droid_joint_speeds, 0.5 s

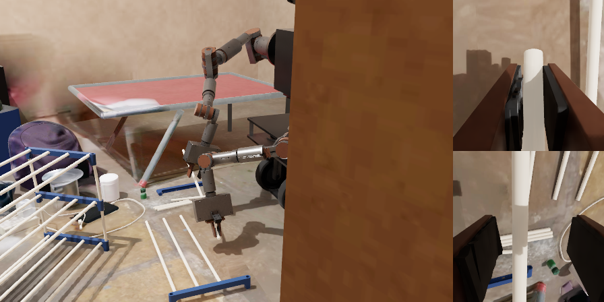R joints -19 109 -14 -34 66 67 -21, 481 -3 214, 33 -6 -94, 94 13 32, 44. L joints -116 -102 113 -48 13 91 -129, 481 303 91, -5 34 -94, 100 -1 -6, 11. Camera 942 1677 958, -32 -88 -34, -94 34 0

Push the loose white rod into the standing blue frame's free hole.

[-0.25, -0.36, -0.10, -0.57, -0.62, -0.65, 0.64, 0.39, 0.22, 0.29, 0.21, 0.08, 0.27, -0.16, -0.27, 1.00]
